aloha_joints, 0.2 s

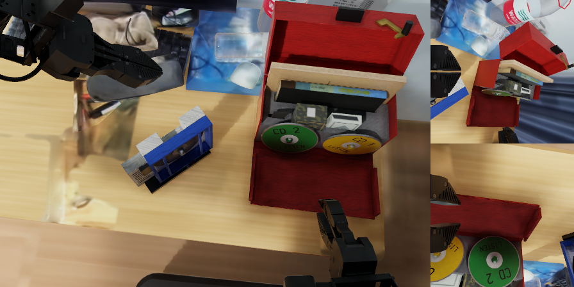R joints -30 -59 104 -153 39 89 9, 303 -158 72, 71 11 -70, 69 11 72, 27. L joints -47 68 -35 -112 39 45 -61, 464 190 273, 18 -68 -71, -97 -26 0, 2. Camera 155 49 835, 33 4 -94, 11 -99 0
[-0.818, 1.178, -0.607, -1.955, 0.673, 0.788, -1.071, 0.02, -0.519, -1.024, 1.819, -2.665, 0.679, 1.557, 0.160, 0.25]

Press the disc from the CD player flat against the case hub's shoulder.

[-0.818, 1.178, -0.607, -1.955, 0.673, 0.788, -1.071, 0.01, -0.402, -0.835, 1.726, -2.462, 1.161, 1.561, 0.615, 0.26]
